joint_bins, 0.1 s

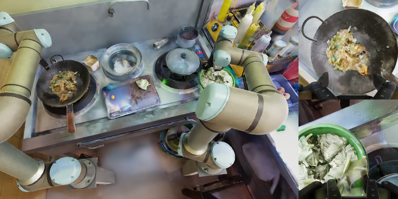R joints 66 -85 108 -113 -91 -9, 505 -454 189, 0 -1 -100, 24 97 -1, 45. L joints 94 -76 82 -96 -90 -135, 577 549 291, 0 -1 -100, -64 -77 0, 87. Camera -105 -26 1051, 47 -3 -88, -9 -100 -2

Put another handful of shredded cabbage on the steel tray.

128 128 129 127 128 128 15 128 128 128 128 128 128 255
